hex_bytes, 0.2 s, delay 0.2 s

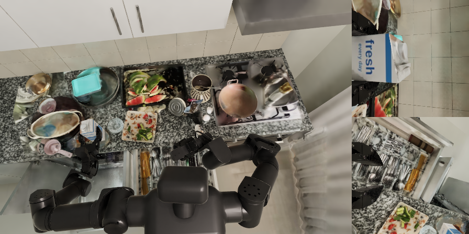R -7 1057 226, -42 91 -2, -47 -20 86, 43. L -514 1100 378, -17 12 98, 99 1 17, 69. Camera 1262, -2 93 38, 100 2 0

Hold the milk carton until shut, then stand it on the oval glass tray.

8008008008008008009587BD7D77F97F67F97EABCB
